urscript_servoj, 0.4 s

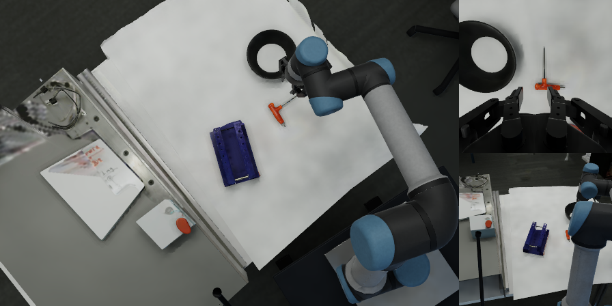R joints -194 -68 86 -107 -86 74, 649 -1 164, 2 7 -100, -100 -3 -2, 38. Camera 424 363 1556, 10 -7 -99, -53 -85 0
servoj([-3.3813, -1.1940, 1.4952, -1.8713, -1.4953, 1.2999])
rq_move(140)

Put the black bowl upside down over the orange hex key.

servoj([-3.4921, -1.0680, 1.3969, -1.6779, -1.2187, 1.0950])
